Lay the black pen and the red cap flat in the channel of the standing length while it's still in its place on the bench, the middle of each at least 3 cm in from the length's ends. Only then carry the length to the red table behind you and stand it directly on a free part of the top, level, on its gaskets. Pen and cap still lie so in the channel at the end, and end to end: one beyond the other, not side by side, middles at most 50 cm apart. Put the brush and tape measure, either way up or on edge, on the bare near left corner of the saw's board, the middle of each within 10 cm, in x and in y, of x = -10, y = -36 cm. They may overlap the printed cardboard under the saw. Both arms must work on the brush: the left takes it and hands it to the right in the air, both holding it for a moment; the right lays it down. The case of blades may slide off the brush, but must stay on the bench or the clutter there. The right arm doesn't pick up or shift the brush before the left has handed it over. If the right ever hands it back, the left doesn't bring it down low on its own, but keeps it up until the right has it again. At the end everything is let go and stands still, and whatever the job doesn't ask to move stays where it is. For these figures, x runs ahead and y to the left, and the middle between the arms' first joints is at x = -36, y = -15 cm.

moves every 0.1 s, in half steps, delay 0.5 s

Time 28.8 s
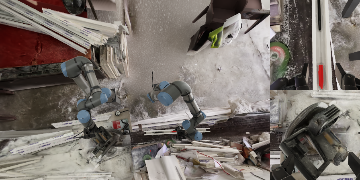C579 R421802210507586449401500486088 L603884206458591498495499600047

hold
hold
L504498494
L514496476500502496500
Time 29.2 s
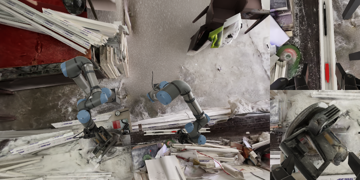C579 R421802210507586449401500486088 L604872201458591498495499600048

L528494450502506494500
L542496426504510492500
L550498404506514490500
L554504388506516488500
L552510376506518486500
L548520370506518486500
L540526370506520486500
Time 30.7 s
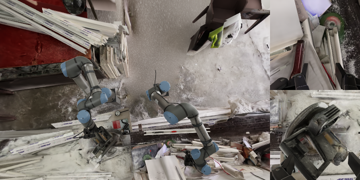C579 R421802210507586449401500486088 L623876153477597512518492598048

L500504500
L500504500
L500504500
L500504500
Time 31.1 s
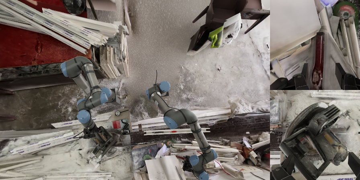C579 R421802210507586449401500486088 L623881143482597514523490597048

hold
hold
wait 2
L498512500
L496524500
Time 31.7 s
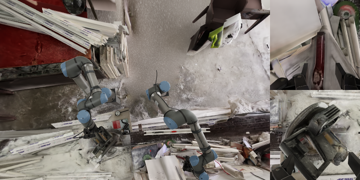C579 R421802210507586449401500486088 L623881143482597515523490597048

L496534498
L496534498
L496530498
L498526500
L498518500
L498512502
L498508502
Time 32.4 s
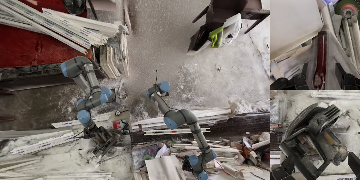C579 R421802210507586449401500486088 L623885143482597515523490597048

L500508500
L500504500
L500500500
hold
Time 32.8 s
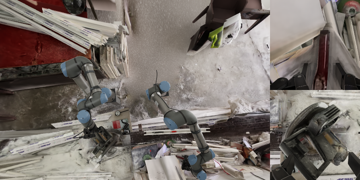C579 R421802210507586449401500486088 L623889142482597515523490597048

hold
hold
hold
L500500502500500500460
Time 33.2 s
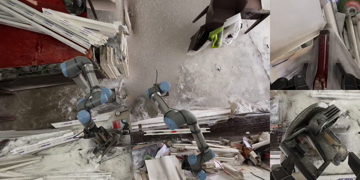C579 R421802210507586449401500486088 L623890143482597515523490597048

L500500502500500500460
L500500502500500500460
L498498502500500500463
L500498502500500500463
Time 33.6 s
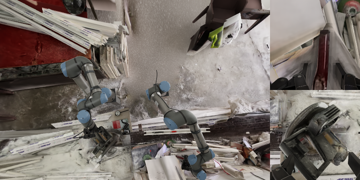C579 R421802210507586449401500486088 L623890142482597515523490597048

L500498502500500500463
hold
hold
hold
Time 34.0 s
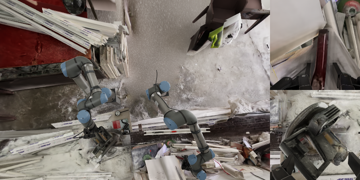C579 R421802210507586449401500486088 L623889143482597515523490597038

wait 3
L498492510
L496484518
L496474530
L498468532
L498464536
L496464534
L492454536
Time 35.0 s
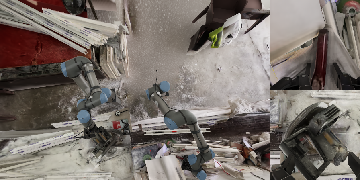C579 R421802210507586449401500486088 L623889143482597515523490597038

L490446540
L482422552
L478406560
L476408556
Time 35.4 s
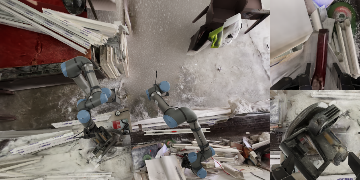C579 R421802210507586449401500486088 L622885149482597515523489597038

L482422548
L490456526
L496478512
L500496500
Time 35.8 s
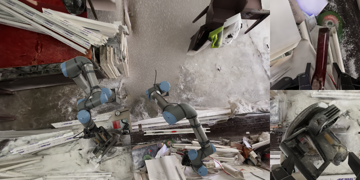C579 R421802210507586449401500486088 L619875157482597515523489597038

hold
hold
hold
hold
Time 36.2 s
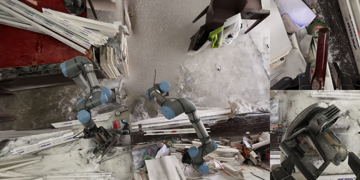C579 R421802210507586449401500486088 L616863165482597515523490597038

L498496500498502500490
L492496498494508502490
L482494496486516502490
L470492494478524502490
L458488496470532500490
L450484496464540500490
L442480498458548498490
L434476502454554496490
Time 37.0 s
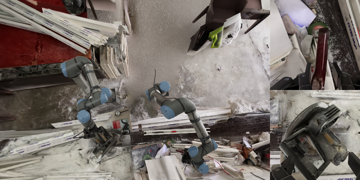C579 R421802210507586449401500486088 L616863164482597513526492596038

L428474508452558492490
L422470516450560490490
L418468522450562486490
L414468532448564482490
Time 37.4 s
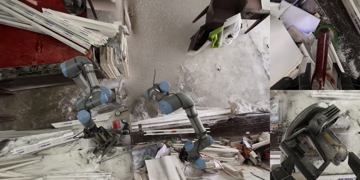C579 R421802210507586449401500486088 L608860164483598498545510589038

L414468538448562478490
L414470544450560476490
L416470548452556476490
L420474550456552474490
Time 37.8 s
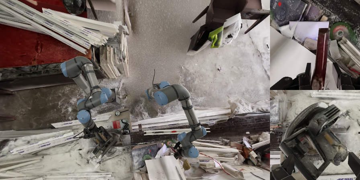C579 R421802210507586449401500486088 L596855165483595474574530560038

L428478552458546476490
L436482548464538476490
L448486542470532480490
L460490532480522484490
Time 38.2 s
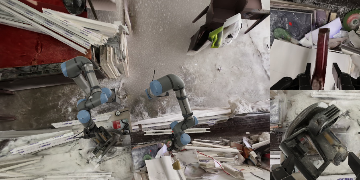C579 R421802210507586449401500486088 L580850172481585452594531517038

L474496520488514492490
L488498510494506498490
L496500502
hold
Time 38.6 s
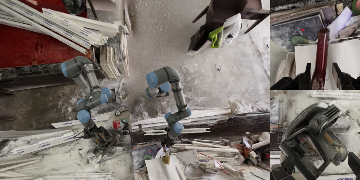C579 R421802210507586449401500486088 L568846181478575437597516484038

hold
hold
hold
hold
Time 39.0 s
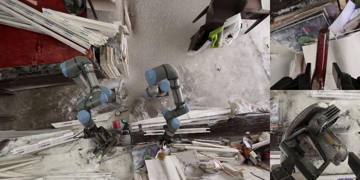C579 R421802210507586449401500486088 L563844184476571434596509475038

R504498496
R516492484502504500500
R534484468504508498500
R556478450508514498500
R576474434510516498500
R600472422510520500500
R622474414510522500500
R646478410508526500500
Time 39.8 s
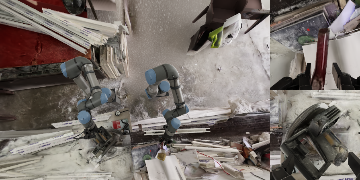C579 R423801208507586450401500487088 L563844184476571433596509475038

R668486408506528502500
R692494414504528504500
R710506425500528504500
R724516437498528504500
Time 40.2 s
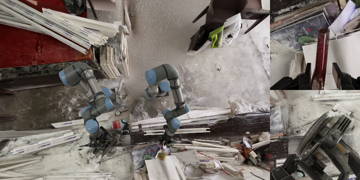C579 R437797196502589454400502498088 L563844184476571433596509475038

R734528453494528504500
R740538471492526504500
R736550491488524504500
R726556507486522502500
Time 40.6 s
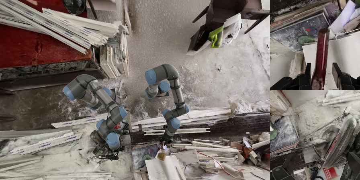C579 R468795180494591458401500515088 L563845184476571433596509475038

R710558521486518502500
R690558530486516500500
R664556536486512500500
R632550536488510500500
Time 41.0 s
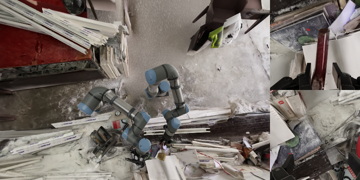C579 R510800172484589456405499531088 L563845184476571433596509475038

R598540530490506500500
R560524520494504500500
R528512510
R508502502
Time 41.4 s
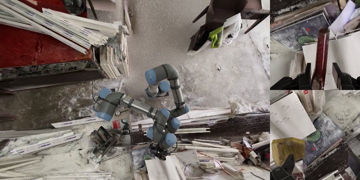C579 R547810176478584451409501542088 L563845184476571433596509475038

hold
hold
hold
hold
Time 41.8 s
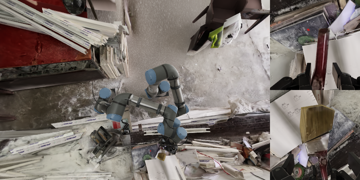C579 R563816181476582447411504545088 L563845184476571433596509475038

R498510494502500500484
R496520488504500500484
R494528482506498498485
R494532482
R492530482504498500500
R494518486
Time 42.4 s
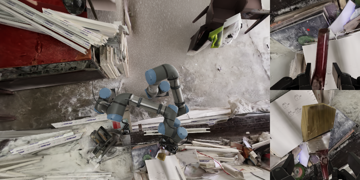C579 R564816181476581447411504546088 L563845184476571433596509475038

R494518486
R494526486
R492532484
R490530484
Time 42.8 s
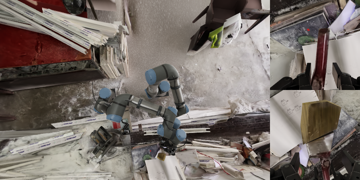C579 R563821178477583449411503545072 L563845184476571433596509475038

R492524486
R494514492
R498504496
R498500500502500500460
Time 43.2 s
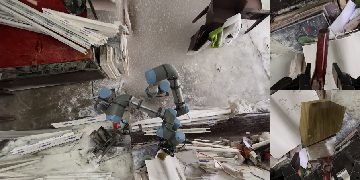C579 R562825176477583450411503545072 L563845184476571433596509475038

R498500500502500500460
R500500500502500500460
R500502498500500500460
R500502498500500500460
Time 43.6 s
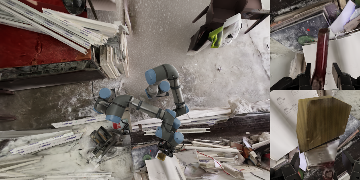C579 R561828174477583450411503545072 L563845184476571433596509475038

R500502500500500500460
R500500500500500500460
hold
hold
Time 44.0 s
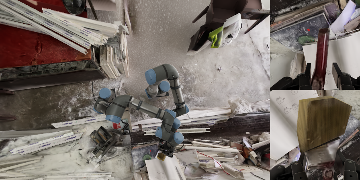C579 R561828174477584450411502545052 L563845184476571433596510475038

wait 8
L500500500500500498525
L500500500500500498525
L500500500500500500525
L500500500500500500518
R498488500 L504486518502500500505
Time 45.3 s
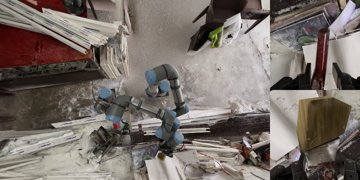C579 R561829173477584450411502545052 L563845184476571433596510475038

R498474500 L510472536
R500458500 L514454554
R502452500 L516452558
R502458500 L516454558
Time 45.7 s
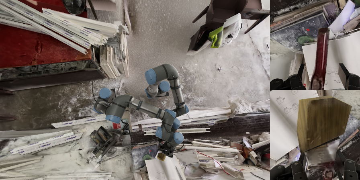C579 R561829173477584450411502545052 L563844184476571433596509475060

R502462500 L514458552
R500478500 L508476532
R502488498 L502490514
L500502500
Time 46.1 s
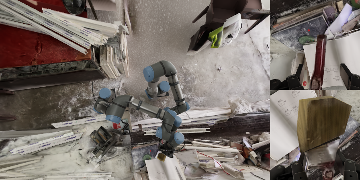C579 R561824174477584450411502545052 L565839191476571434596509475062

hold
hold
hold
hold
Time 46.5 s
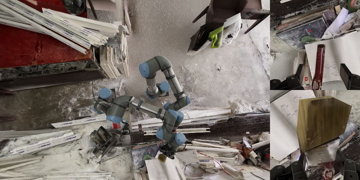C579 R561818174477584450411502545052 L567832199476571434596509475062

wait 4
L514496494500496500500
L558488480502488500500
L626476464504474498500
L700464454508462496500
L764456461510450496500
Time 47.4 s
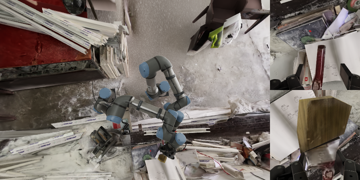C579 R561818173477584450411502545052 L567833199476571434596509475062

L822450481512440496500
L724468497508458498500
L752468523510452498500
L802466563512442498500
L774468559510448498500
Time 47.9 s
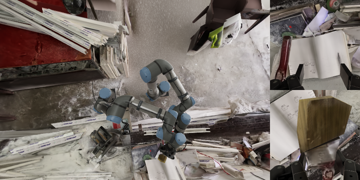C579 R561818173477584450411502545052 L592828193488574433599508492062

L776474601510448498500
L804474653512440500500
L776474643512446500500
L756482677512446502500
